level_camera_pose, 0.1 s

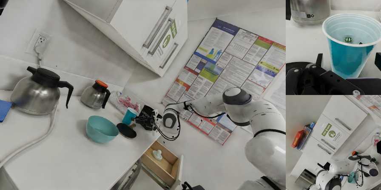R 108 310 1015, -89 37 26, 28 0 96, 87. Camera 384, 8 12 99, 84 -53 0
R527578504411537526528500596087

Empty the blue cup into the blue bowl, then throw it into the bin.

R522582508410535528530500596087
